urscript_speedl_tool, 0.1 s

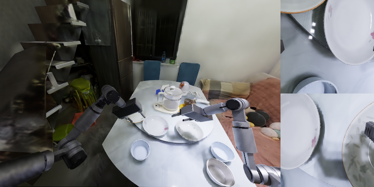R 267 493 469, -44 77 47, 88 47 6, 92. L -17 493 462, 45 86 22, 89 -46 -1, 92. Base. Head 0 32. Camera 640, 0 53 85, 100 0 0

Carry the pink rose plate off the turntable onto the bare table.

speedl(in_tool([0.000, 0.000, 0.000, 0.00, 0.00, 0.00]), a=5) # right
rq_move(0) # right
speedl(in_tool([0.000, 0.000, 0.000, 0.00, 0.00, 0.00]), a=5) # left
rq_move(0) # left
set_base([0.050, 0.000, 0.02])
set_head([0.00, 0.00])
